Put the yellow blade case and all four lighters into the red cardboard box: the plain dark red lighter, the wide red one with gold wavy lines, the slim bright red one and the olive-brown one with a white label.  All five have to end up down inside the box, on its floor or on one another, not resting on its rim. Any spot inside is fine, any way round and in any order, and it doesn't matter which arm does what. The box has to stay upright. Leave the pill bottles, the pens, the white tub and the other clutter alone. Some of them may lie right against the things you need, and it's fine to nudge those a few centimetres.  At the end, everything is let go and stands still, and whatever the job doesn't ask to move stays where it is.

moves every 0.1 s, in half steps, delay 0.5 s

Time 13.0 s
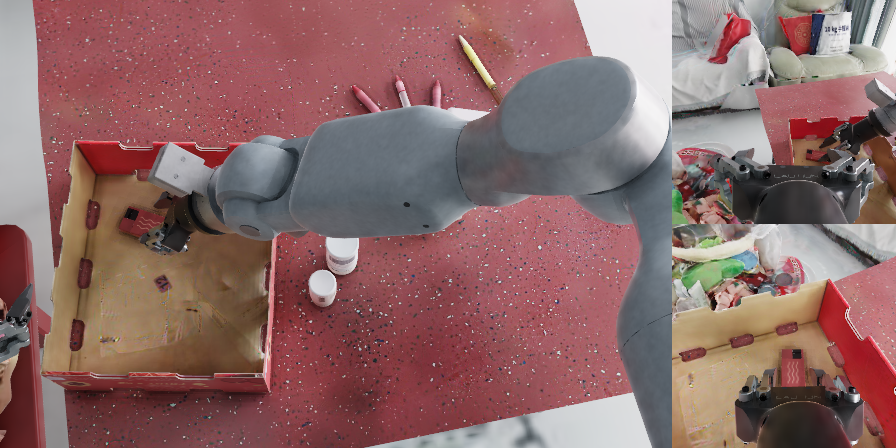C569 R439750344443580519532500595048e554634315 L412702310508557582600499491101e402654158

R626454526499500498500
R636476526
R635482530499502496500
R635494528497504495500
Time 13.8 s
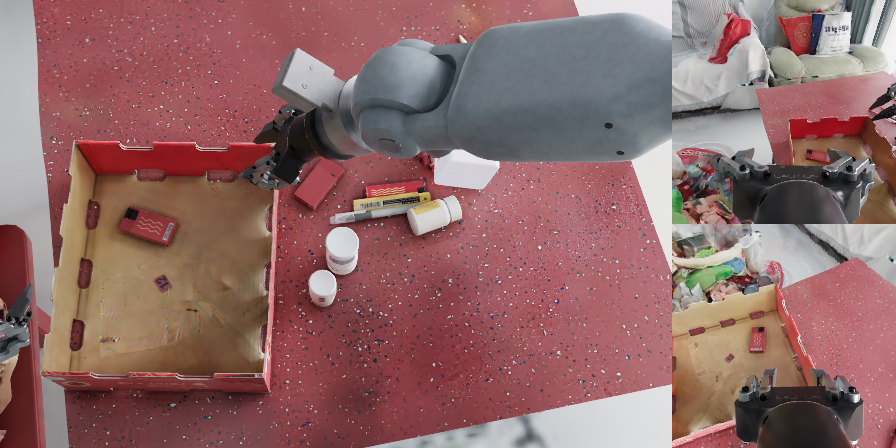C569 R480725355446582519534500594048e589611313 L412702310508557582600499491101e402654158

R639518537499504496500e560506459
R642522540499506496500e555512462
R639524537499506498500
R639530537499506496500
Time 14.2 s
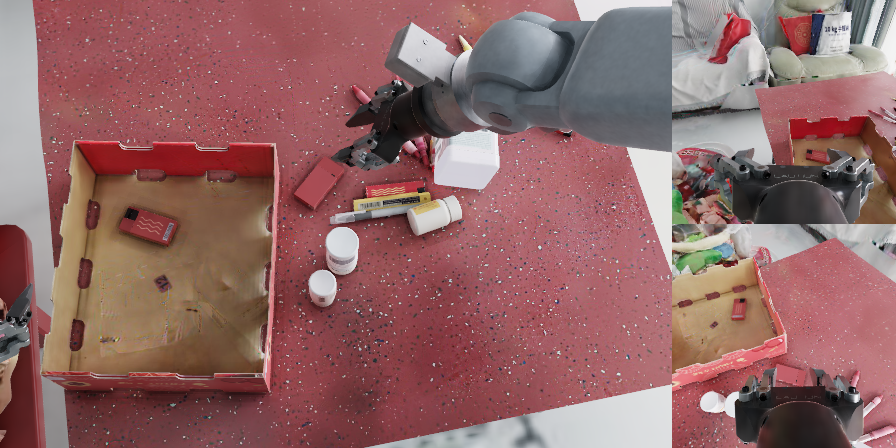C569 R507725361448583519536501593048e604607306 L412702310508557582600499491101e402654158

R643534536500506494500
R642538534499504496500
R643540536499504496500
R638544533499506496500
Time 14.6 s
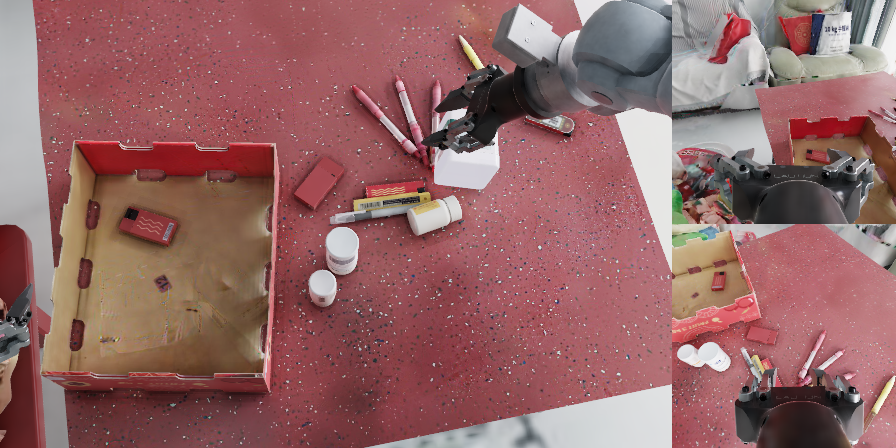C569 R534729368450584519537501593048e614608299 L412702310508557582600499491101e402654158

R630544533499504496500
R599540523
R576536519
R537522507
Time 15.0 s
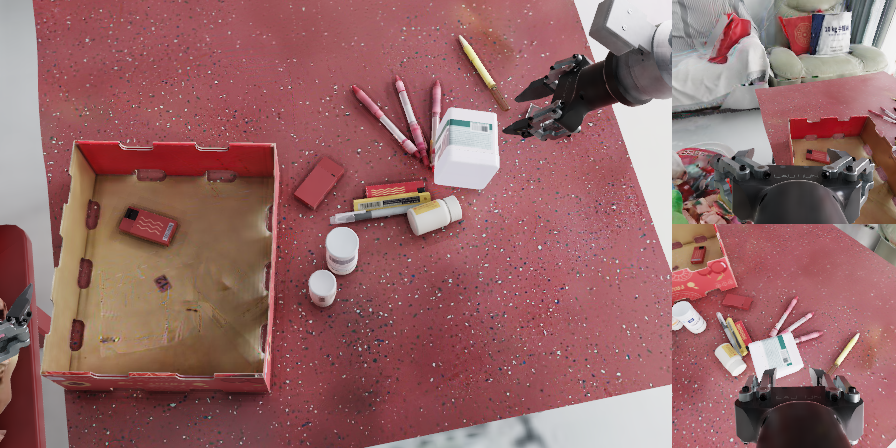C569 R560735374452585520539501592048e618611296 L412702310508557582600499491101e402654158

R516508504
R500500502
hold
hold
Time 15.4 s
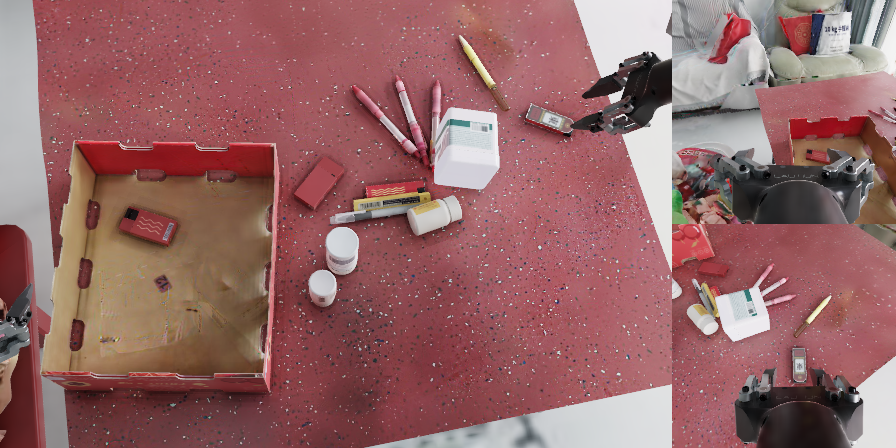C569 R579742379453586520540500592048e617616297 L412702310508557582600499491101e402654158

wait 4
R488512505
R476524513
R467538514
R469544517500498498500
R476546513
R480544514
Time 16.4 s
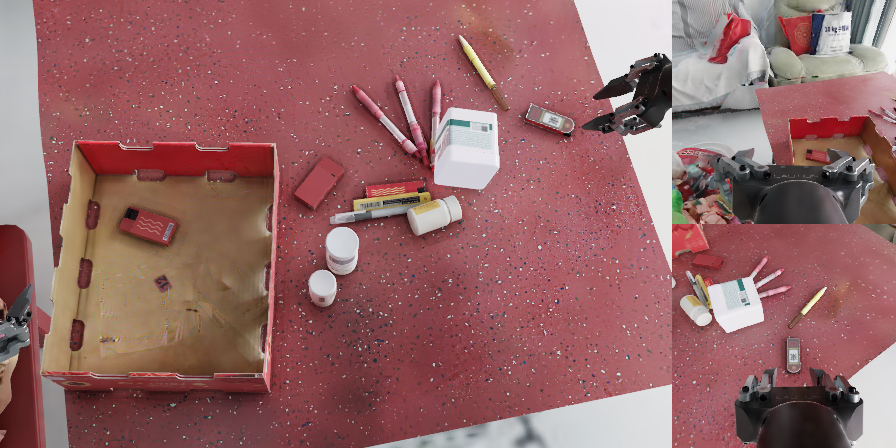C569 R581744380454586520540500592048e615620298 L412702310508557582600499491101e402654158

R492536508e465526518
R497528505e469516515
R508514502500498498460
R508502500500500498460
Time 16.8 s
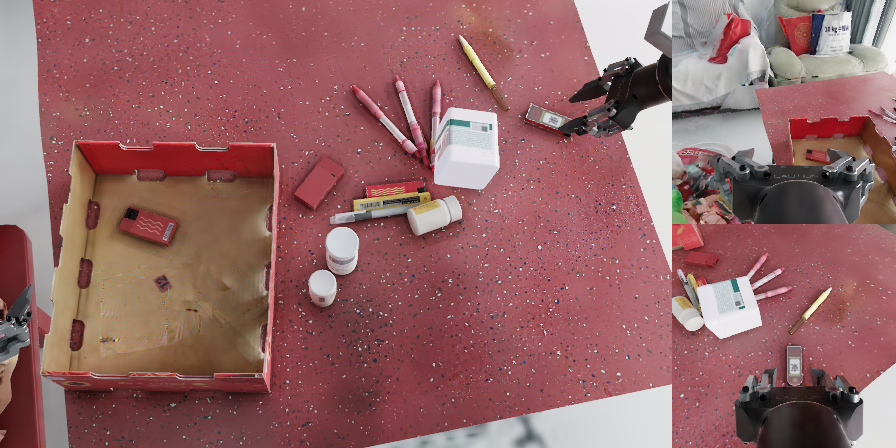C569 R574752383454587519539500592048e609625302 L412702310508557582600499491101e402654158

R506500500500500498463
R502500499500500500478
R502500499500500500478
R502500499500500500478
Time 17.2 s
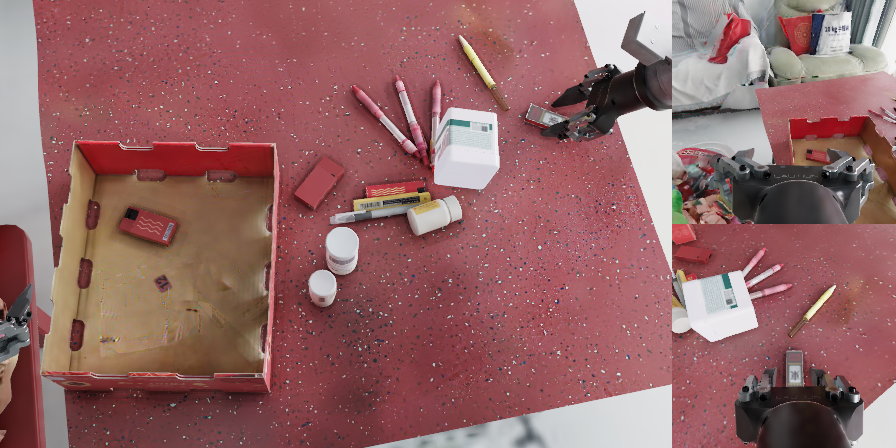C569 R572757384453586520539500592038e604630305 L412702310508557582600499491101e402654158

hold
hold
hold
hold
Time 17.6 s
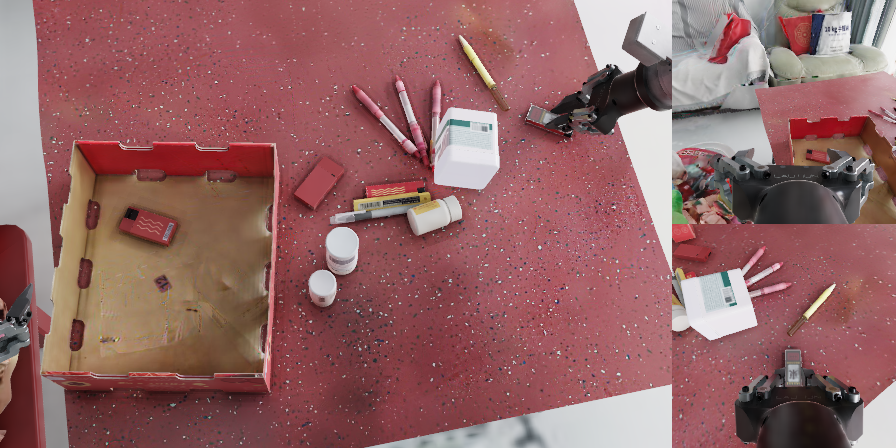C569 R572757384454586520539500592023e604628305 L412702310508557582600499491101e402654158

R500476500
R496452499
R480418497
R462402486500496500490
R431394472500490502490
R408396462500486502490
R389412451500484502490
R379426447500484502490
R373446439500482502490
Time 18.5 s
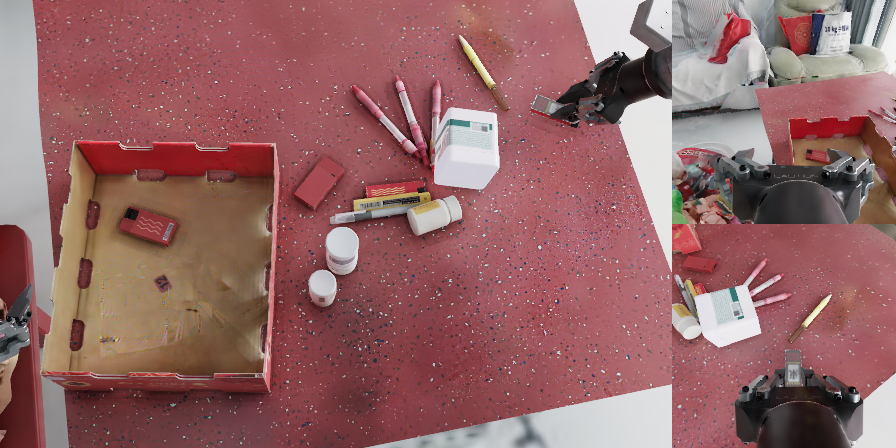C569 R570744383454587520539500592023e609618303 L412702310508557582600499491101e402654158

R371456440500482502490
R367468439500480500490
R364474441500480500490
R365484439500480502490
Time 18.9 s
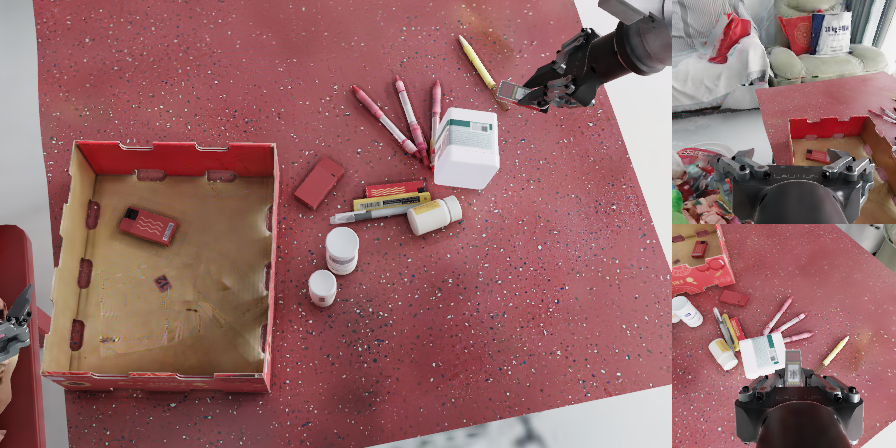C569 R554728376453587516532500595023e612605300 L412702310508557582600499491101e402654158

R367492439500480502490e453508529
R369502438500480500490e447518532
R368510436498480500490
R370518436498480500490
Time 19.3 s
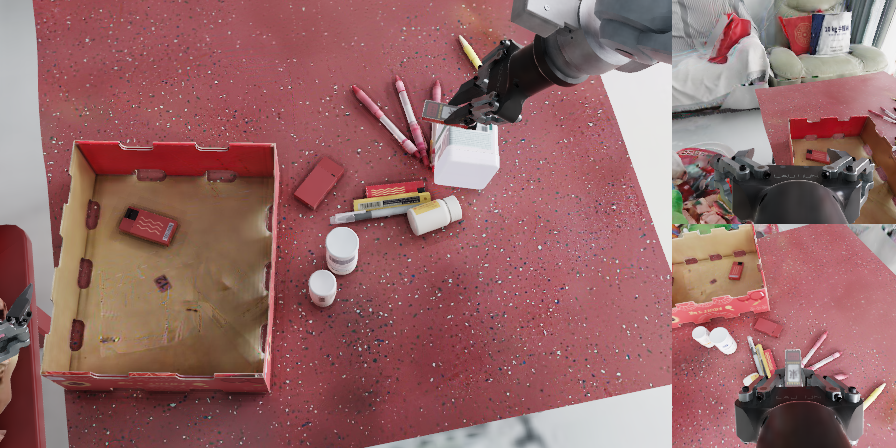C569 R526720363451587509518500598023e607599303 L412702310508557582600499491101e402654158

R371524439500480500490
R376534442500482500490
R377538446500484500490
R383550450500486500490
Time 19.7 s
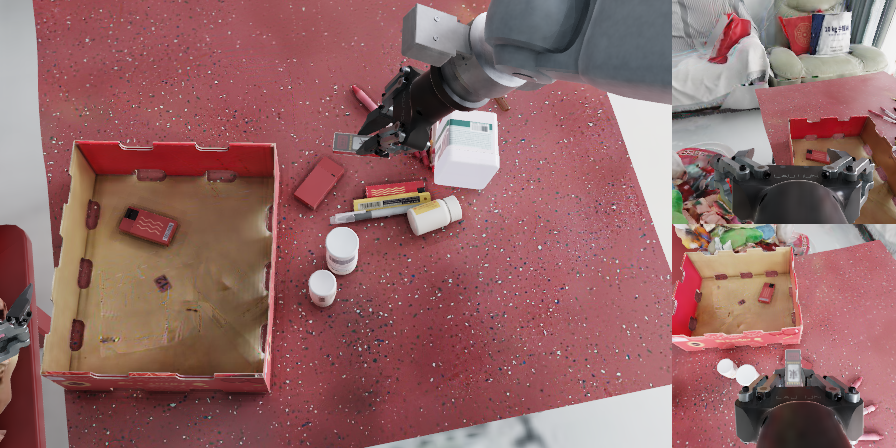C569 R499720352450587503505500600023e595600309 L412702310508557582600499491101e402654158

R385558450500486500490e408570514
R394574455500488500490e410586506
R399584458498490500490
R429588472500492498490
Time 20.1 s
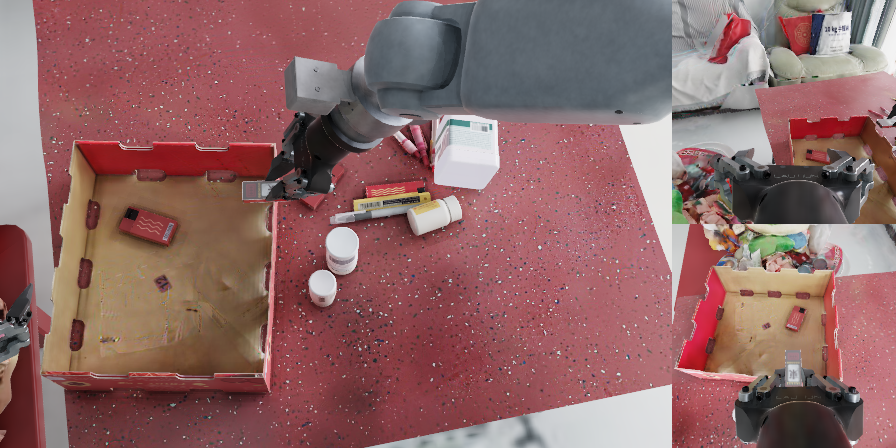C569 R473726340450586496491500600023e577606316 L412702310508557582600499491101e402654158

R450586485
R480574499e467566485
R492560500e483554487
R495528503498502500516
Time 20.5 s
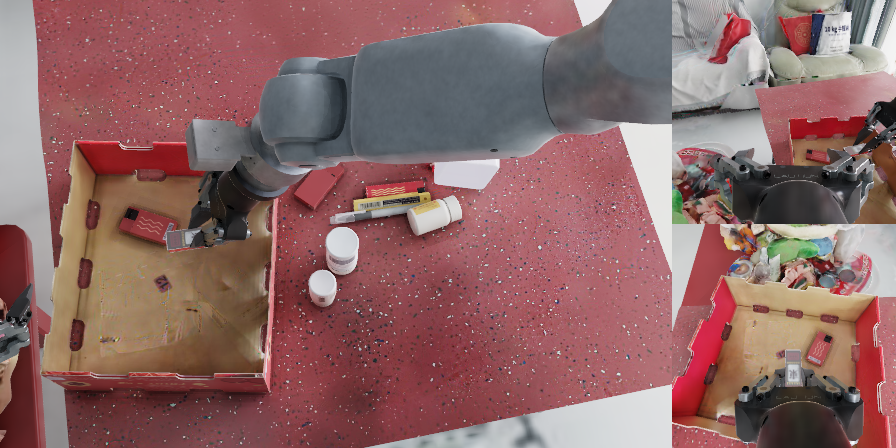C569 R451740329451587491482500598023e559619318 L412702310508557582600499491101e402654158

R496506501500500502516
R497498503501500502514
R500500502500500500505
hold
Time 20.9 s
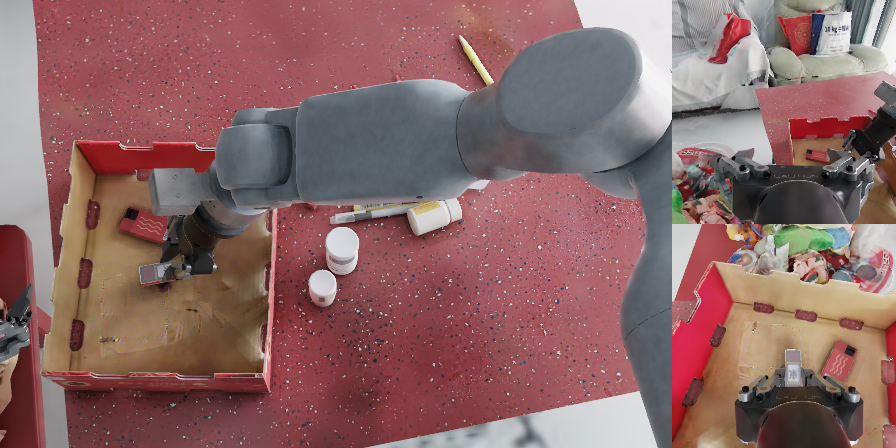C569 R445754327451587490480500598023e549631316 L412702310508557582600499491101e402654158

hold
hold
hold
R512480503
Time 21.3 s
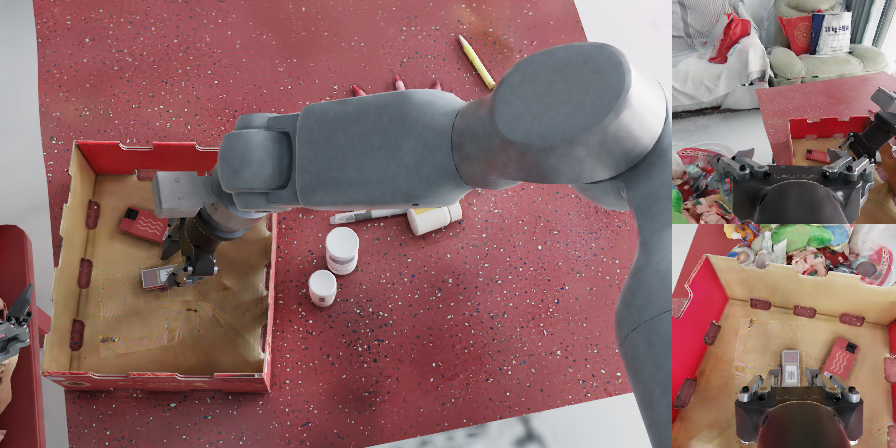C569 R444755327451586490480500598037e549633315 L412702310508557582600499491101e402654158

R523460506
R543430517500490498500
R557412519501482494500
R573402537506474491500
R584404542507468489500
R592418558507466487506e537434501
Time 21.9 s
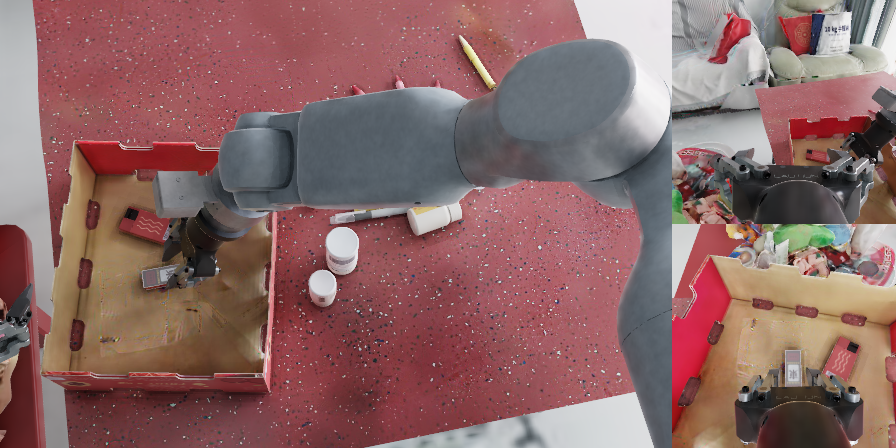C569 R447752328451587490480501598037e551629316 L412702310508557582600499491101e402654158

R598432570508464485506e532452498
R596456584509464488509
R597472597511464490506
R599510599511466488509
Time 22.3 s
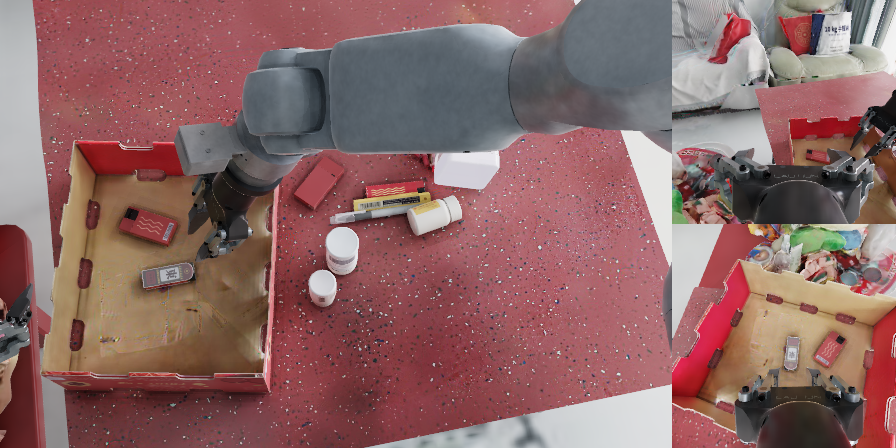C569 R461734332459589483463501593037e558615318 L412702310508557582600499491101e402654158

R592532602513468489506
R573558585511472490508e477566500
R562572573508478492505e472582497
R531568541503486497500
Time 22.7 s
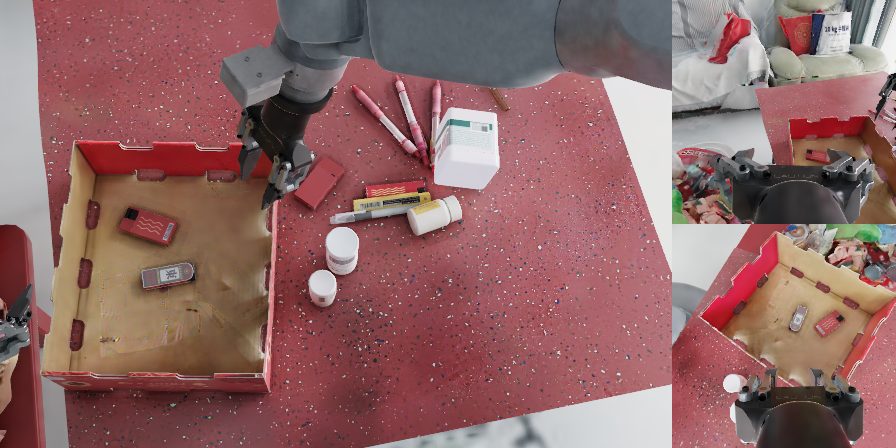C569 R481725346473593477438501578046e561608318 L412702310508557582600499491101e402654158

R516556525504492499500
R509530513
R507512504
hold
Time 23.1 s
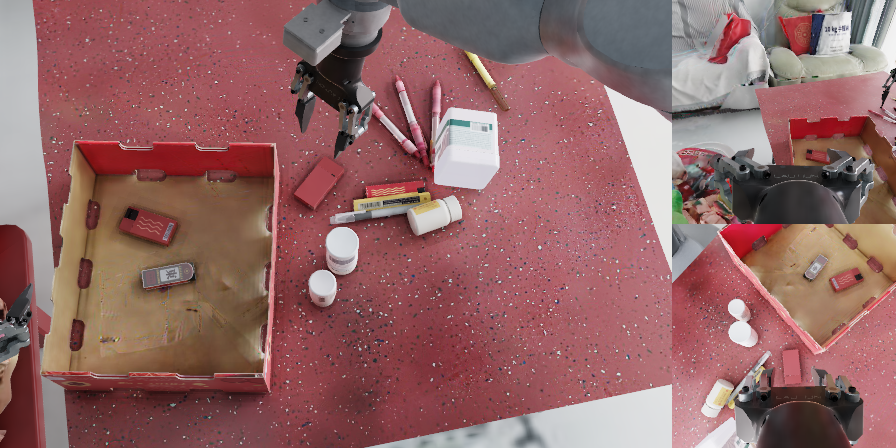C569 R497734363484597480422500562055e557615318 L412702310508557582600499491101e402654158

hold
hold
R495514495
R489530487
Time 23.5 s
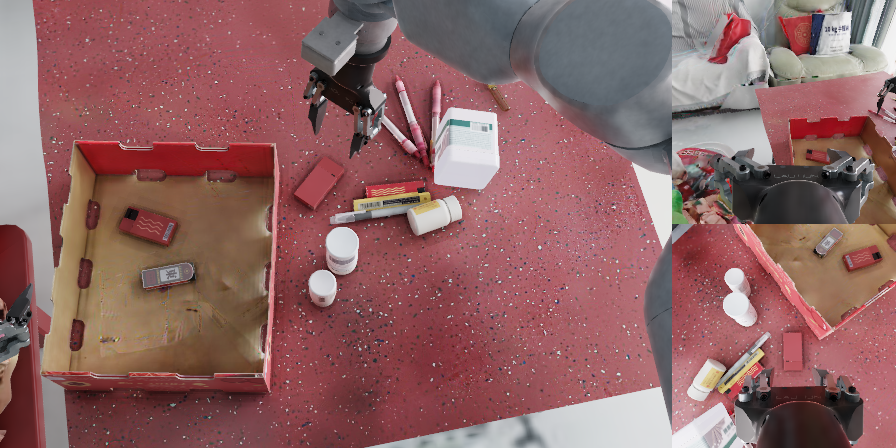C569 R498742366485597481420500560055e554624317 L412702310508557582600499491101e402654158

R486550480498498500500
R487558478499496498500
R491556485
R493548488
R497538495
R499528496
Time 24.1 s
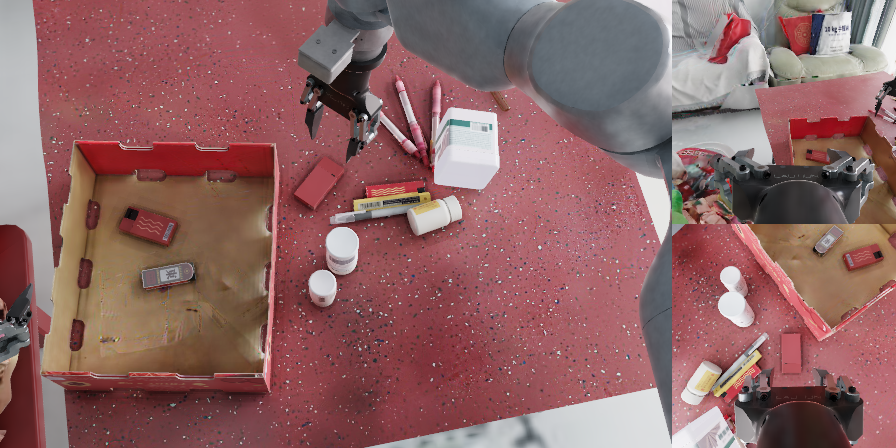C569 R497747364485597481419499559055e552627317 L412702310508557582600499491101e402654158

R500514498500500500460
R502502500500500500460
R500498500500500500460
R500500500500500500467
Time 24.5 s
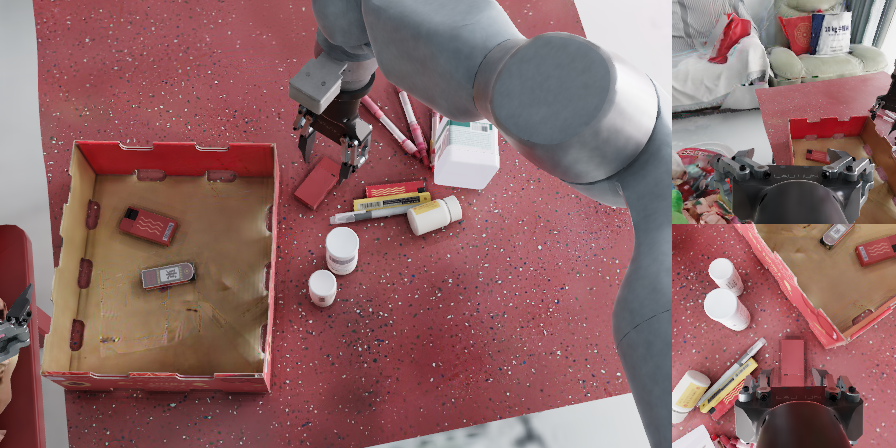C569 R495756362486597480419500558055e548633315 L412702310508557582600499491101e402654158

R500500500500500500467
R500500500500500500467
R503478505
R506456508
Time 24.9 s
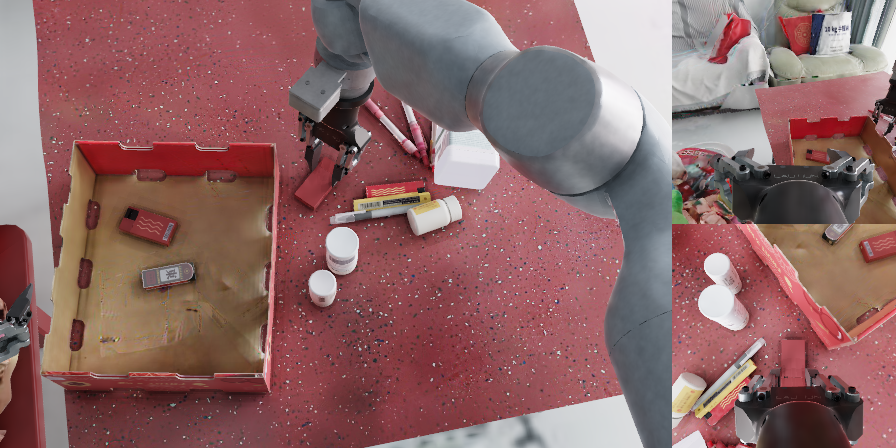C569 R495758362486597480419500558034e547635314 L412702310508557582600499491101e402654158

R505420512500506502490
R500398506497510503490
R486378490495514505490
R473370475494518507490
R452382445494522507490
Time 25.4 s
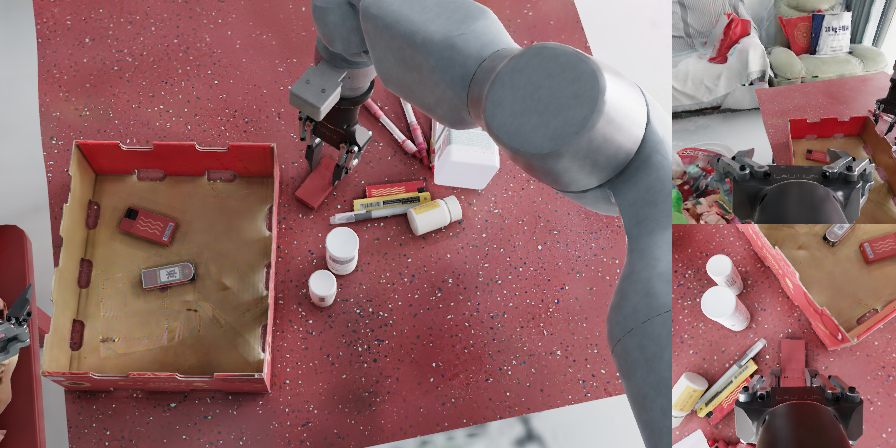C569 R496755362487597480418500558034e549631315 L412702310508557582600499491101e402654158

R439398425492524508490e561438497
R418432399491522510490e549468496
R410456393491526510490
R403490385491526510490
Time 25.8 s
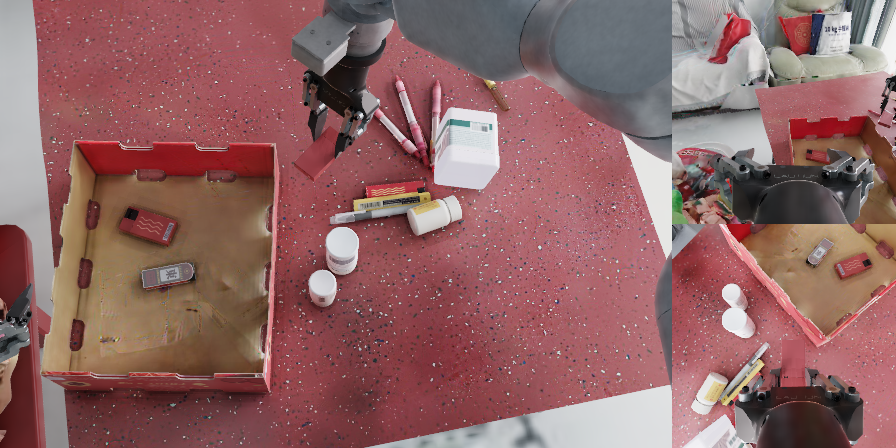C569 R494732362482596480426500567033e559617318 L412702310508557582600499491101e402654158

R404510391493526511490
R409536394491526510490
R408550398491524510490
R410568407493524511490
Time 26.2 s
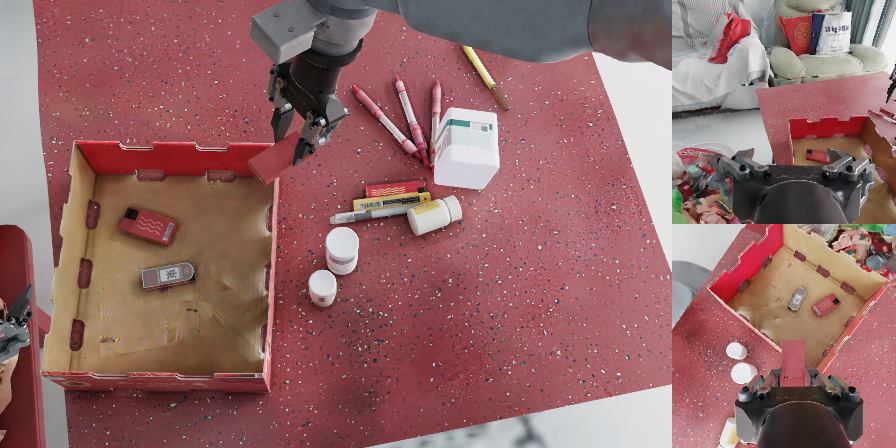C569 R480718346472594480442500581033e568608318 L412702310508557582600499491101e402654158

R410578415493524511490
R417590427494522509490
R418594440494520507490e433570487
R436588461497514505490e429546488
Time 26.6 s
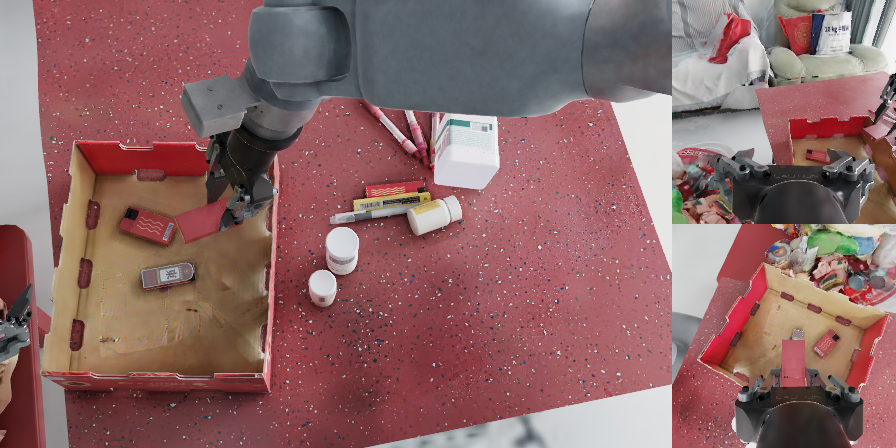C569 R461723328461591484461499592033e567615318 L412702310508557582600499491101e402654158

R452582478500508502490
R471564493
R477548494e455514489
R487522501500500500515e468490498
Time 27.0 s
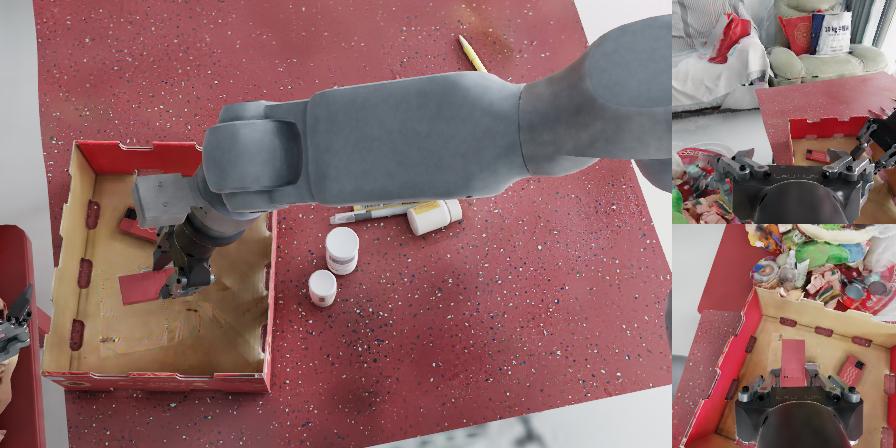C569 R443740314452587488477500597033e559631316 L412702310508557582600499491101e402654158

R499506506502500499515
R500496508502500500514
R501498502500500500505
hold
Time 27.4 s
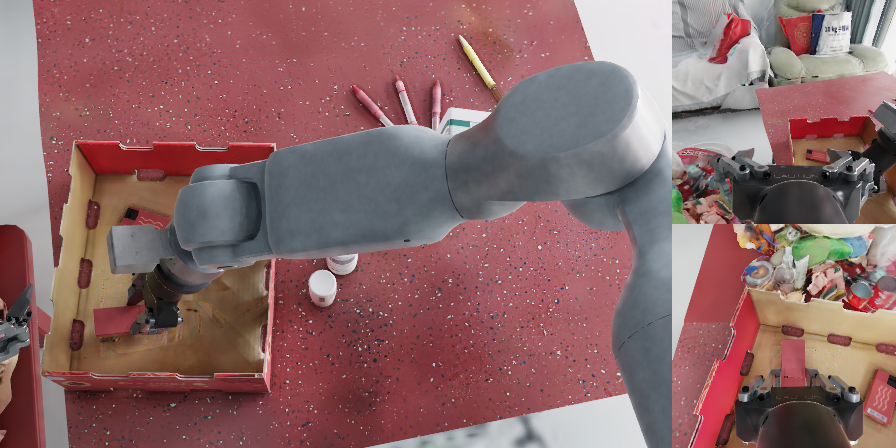C569 R434753310451586489480501598033e548638314 L412702310508557582600499491101e402654158

hold
hold
R514480503
R525460506
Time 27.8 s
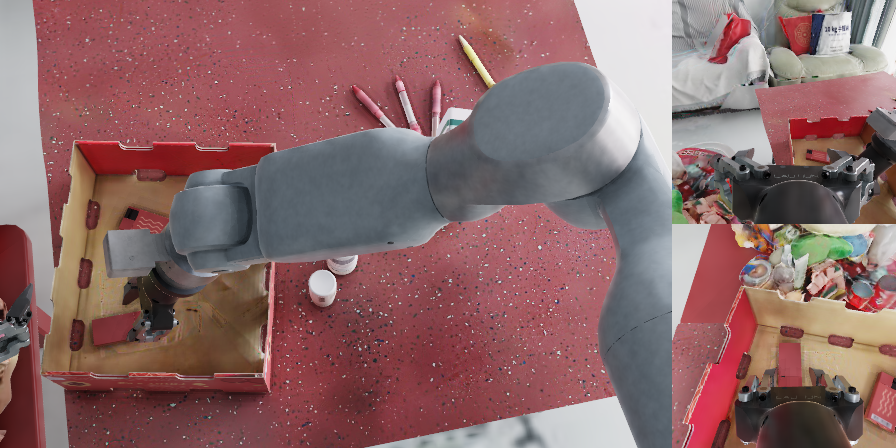C569 R434754311451587490480500598047e546637314 L412702310508557582600499491101e402654158

R544432513
R556416516
R578412528500502502500e578412518
R589416533e586408509
R606436545502500499496
R609450550
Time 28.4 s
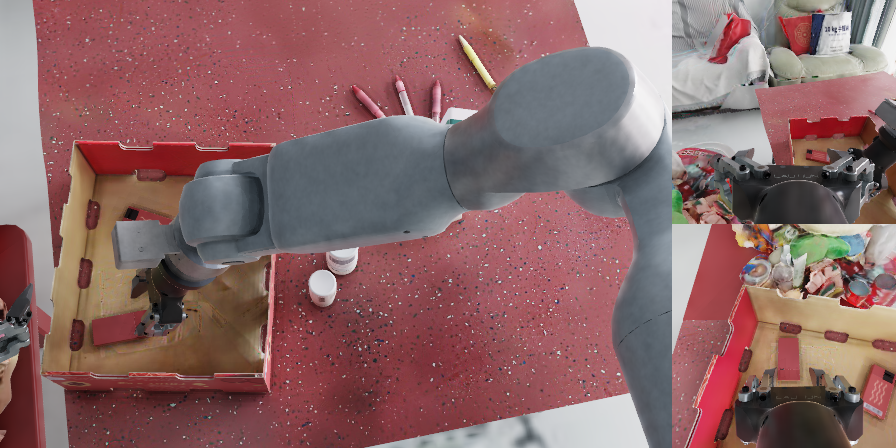C569 R440748313451587490480500598047e552631316 L412702310508557582600499491101e402654158

R612470555500502500491
R612484563500504500493
R613506566500504500490
R612518572500504500493
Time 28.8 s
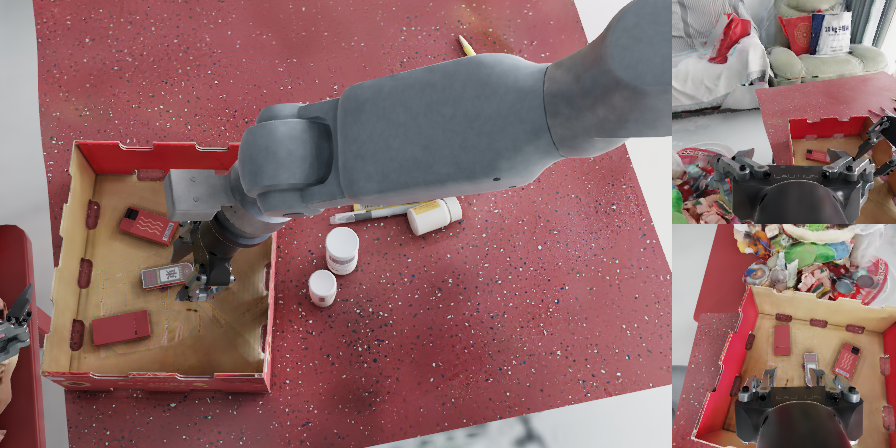C569 R458732321451587491482500598047e569617317 L412702310508557582600499491101e402654158

R611534576500504498490
R608540579500504498493
R596550570500504500492
R589558566500506500494e518540492
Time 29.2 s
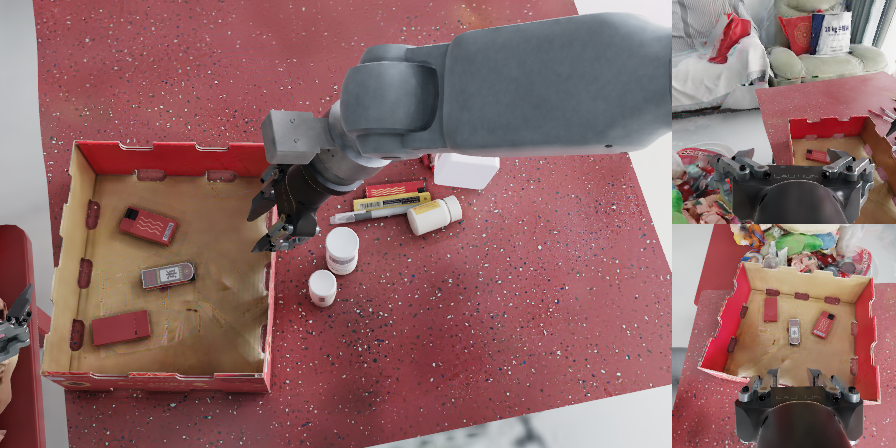C569 R480728333450586491483500599037e585610315 L412702310508557582600499491101e402654158

R563554545
R542544531
R515522514
R505510505
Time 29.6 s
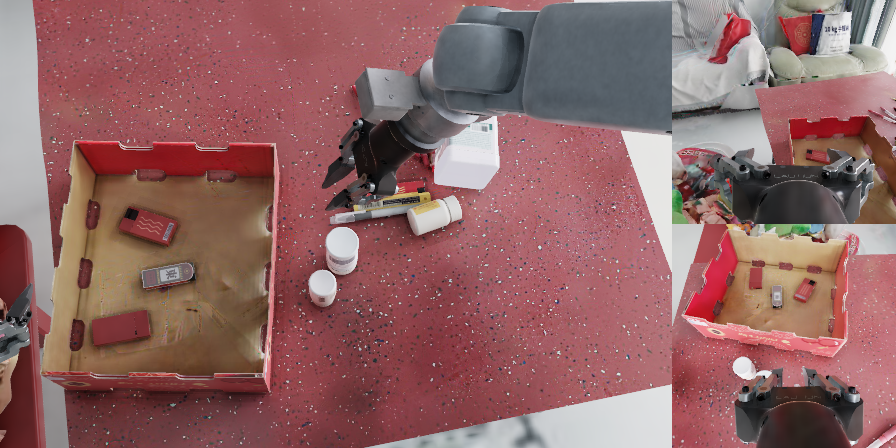C569 R501735348450586492485500599027e592612312 L412702310508557582600499491101e402654158

hold
hold
R499502496
R499502496
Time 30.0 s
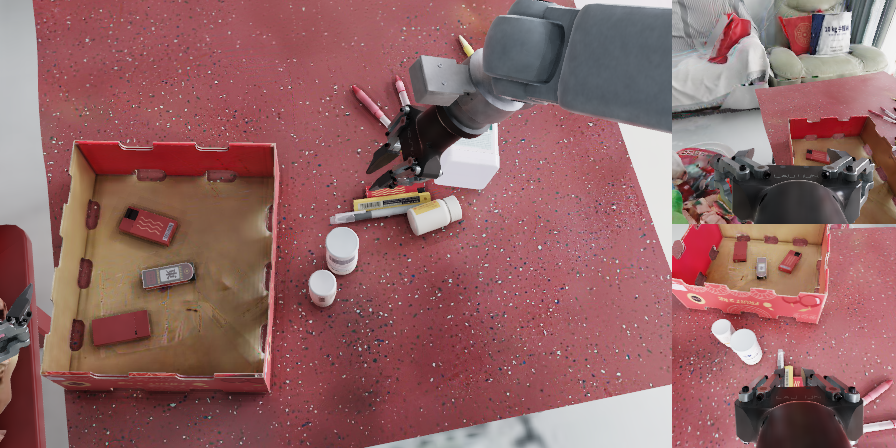C569 R510743354450586493487500599024e594617311 L412702310508557582600499491101e402654158

hold
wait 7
R486512499
R474524497
R460534496
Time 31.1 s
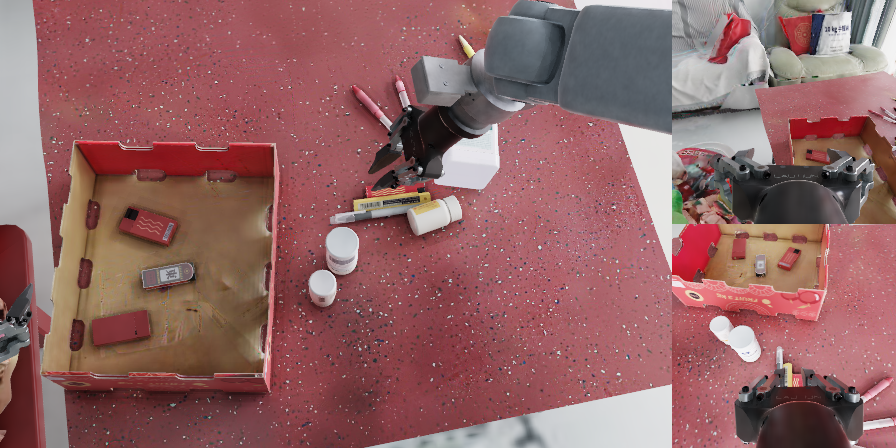C569 R510743354450586493486500599024e593618312 L412702310508557582600499491101e402654158

R457538499
R463540499
R471540501e456520510
R487534503e465512508
R500530500
R511518497
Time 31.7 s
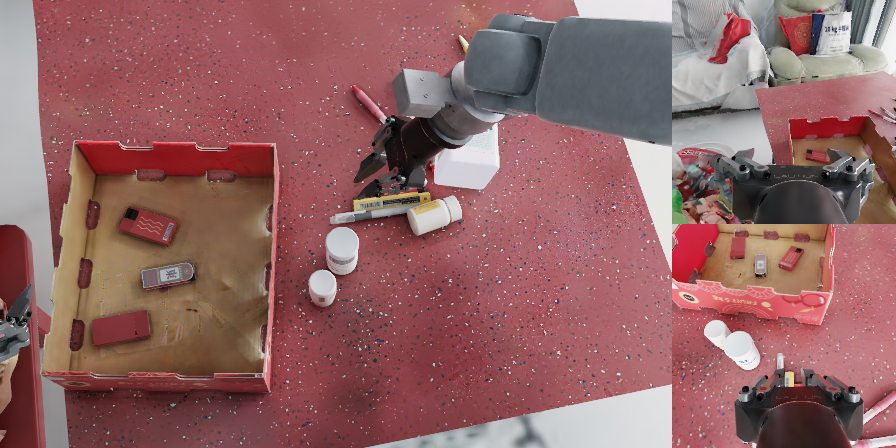C569 R503750353450586493486500599024e588622313 L412702310508557582600499491101e402654158

R510508492
R517502496
R528502503e501484502
R532500506e501482502
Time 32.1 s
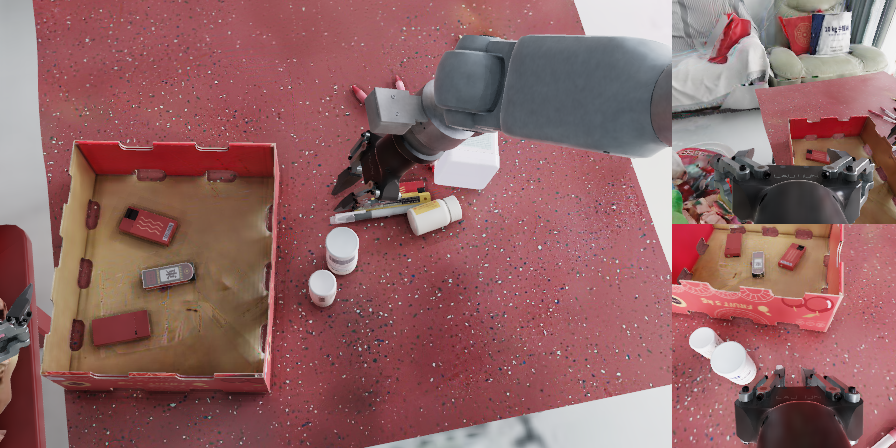C569 R499756352450586493486500599024e582626315 L412702310508557582600499491101e402654158

R531500510
R518498509
R513498505
R507496506502500499477
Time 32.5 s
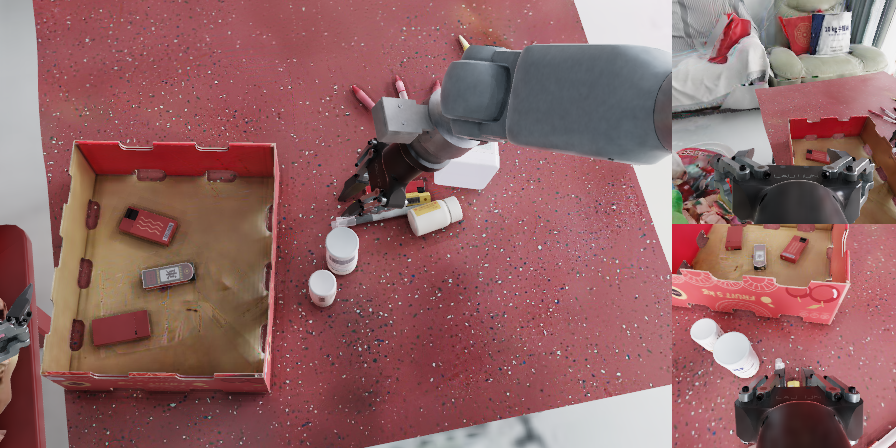C569 R502758350450586492486501599024e583626314 L412702310508557582600499491101e402654158

R505496505502500499477
R501496504500500500486e488488505
R503498505500502500486e489490503
R502498507500500498486
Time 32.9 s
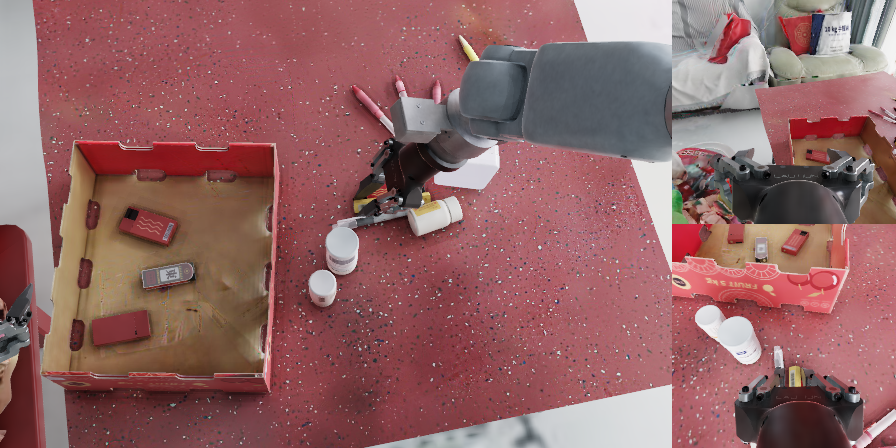C569 R506758351450586493486501599023e583624314 L412702310508557582600499491101e402654158

R502498507
R500498506
R502496509
R500498506
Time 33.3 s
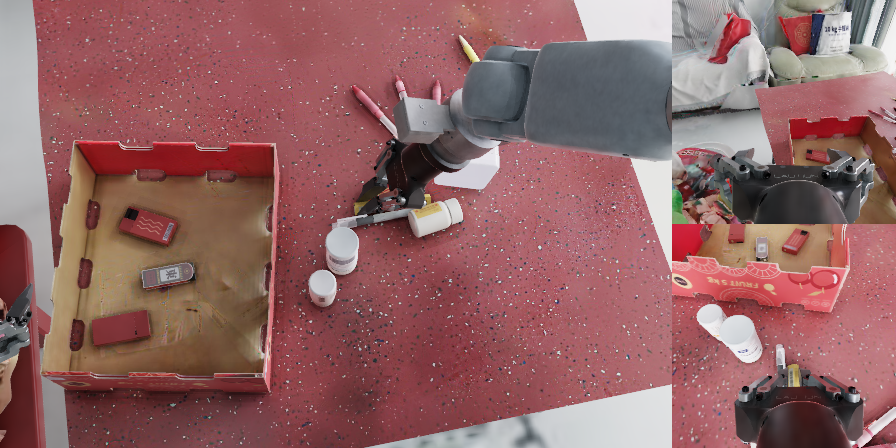C569 R506758351450586493486500599015e583623315 L412702310508557582600499491101e402654158

R500498506
R500498506
R500498506
R500498506
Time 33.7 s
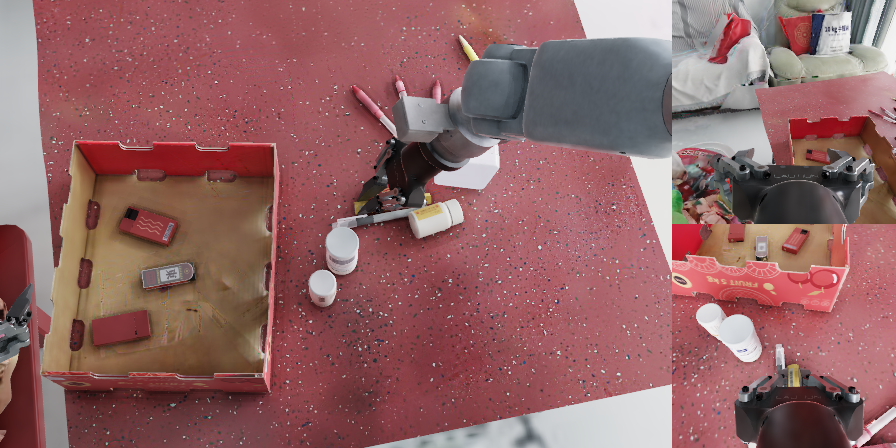C569 R506758351451587492486501599015e582623315 L412702310508557582600499491101e402654158

R501498504
R501498504
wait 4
R498476500
R497454497
R484422490
R474404481
R449390466
R431384456500496502490
R409396438499494504490
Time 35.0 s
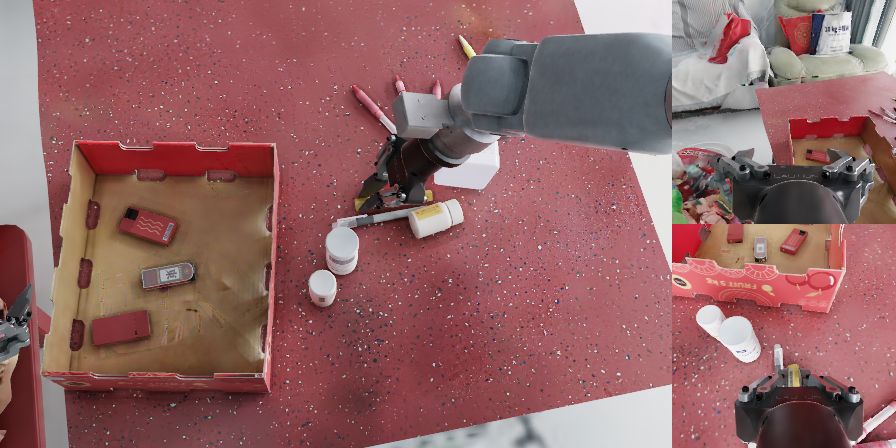C569 R506753352451587493486500599015e583618315 L412702310508557582600499491101e402654158

R399412435501494502490
R388438420500492502490
R382454419500494502490e460498511
R383486417e449524516
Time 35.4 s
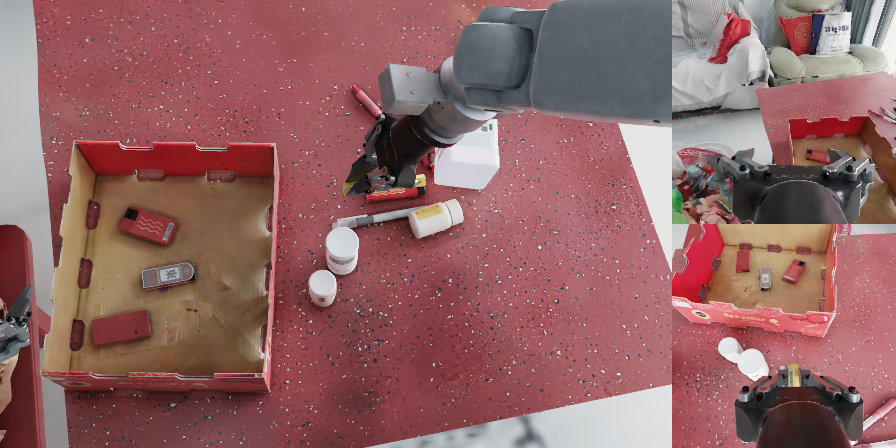C569 R499733347452587493487501599015e586606314 L412702310508557582600499491101e402654158

R379510414498494501490
R393550417498494501490
R402572432500496502490
R428604449
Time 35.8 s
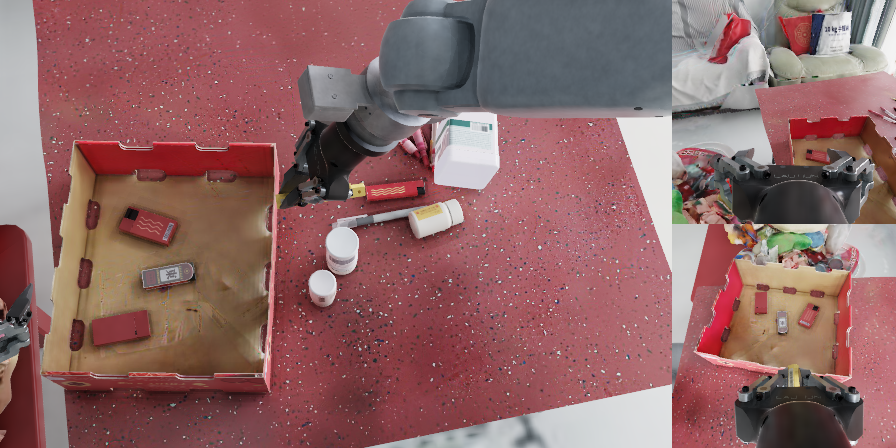C569 R478720335452587493484499599015e579599315 L412702310508557582600499491101e402654158

R442616461498496500490
R469614478e461602492
R484602490e478594488
R493574496
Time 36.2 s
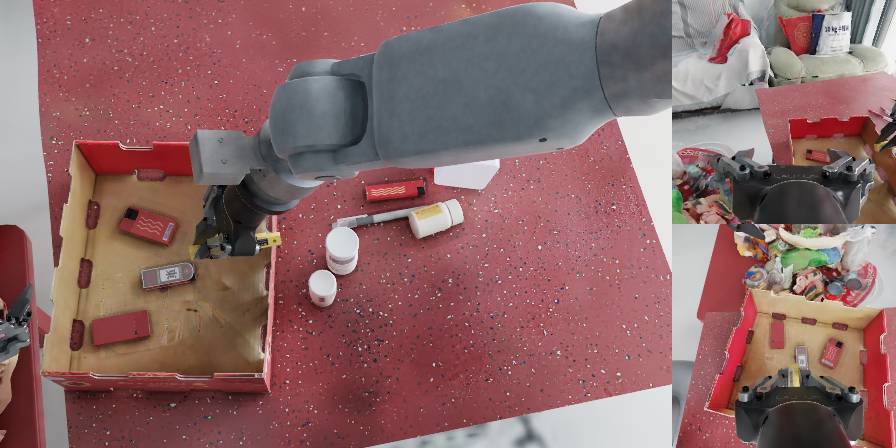C569 R456728320451587491482499598015e565608318 L412702310508557582600499491101e402654158

R495554497
R500526502500500502515
R502510499500500500515
R498500500500500500513
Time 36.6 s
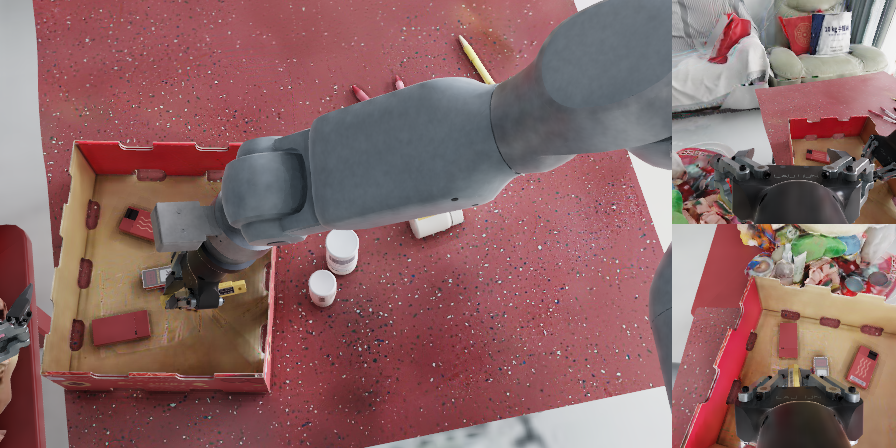C569 R448749315452587490480500598015e554624317 L412702310508557582600499491101e402654158

R499500498500500500505
hold
hold
hold
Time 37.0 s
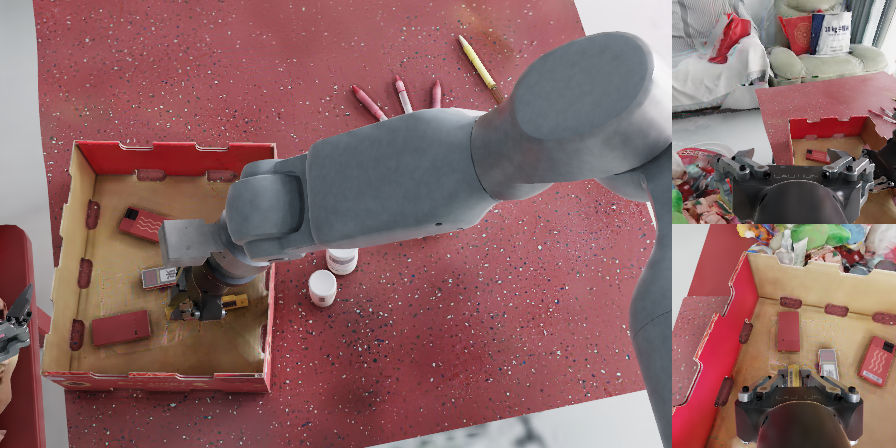C569 R447756314451587490480500598024e552631316 L412702310508557582600499491101e402654158

hold
R514476501
R527454507
R552424521501502496500
